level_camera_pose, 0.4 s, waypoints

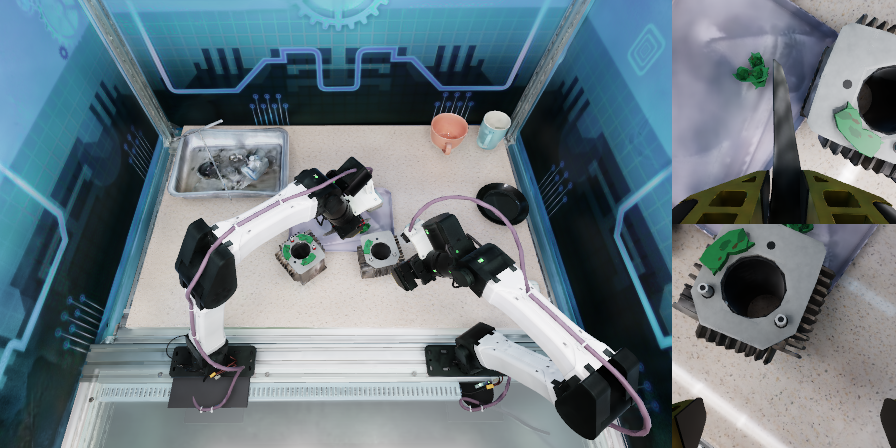R 179 814 369, -30 86 42, 81 0 58, 92. L 30 806 465, 29 93 22, 52 4 -85, 17. Camera 960, -1 86 50, 100 1 0
R545703342470586542581500558092 L507701366529593522552504415017

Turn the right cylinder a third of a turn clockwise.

R549706348453587515531501595093 L507701366529593522552504415000
